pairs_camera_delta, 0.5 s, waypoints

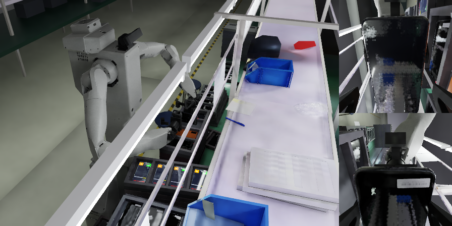R 68 26 1975, 35 -52 78, 1 -83 -56, 78. L 113 4 2003, -35 54 -77, -1 82 58, 89. Camera 1603, 0 -83 -56

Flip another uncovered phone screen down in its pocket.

R: position x=+1 y=-5 z=-3 rotation rx=+0.3 ry=+0.2 rz=-0.4 grip=-14 | L: position x=-6 y=+3 z=-10 rotation rx=-0.7 ry=-0.2 rz=+0.3 grip=+1
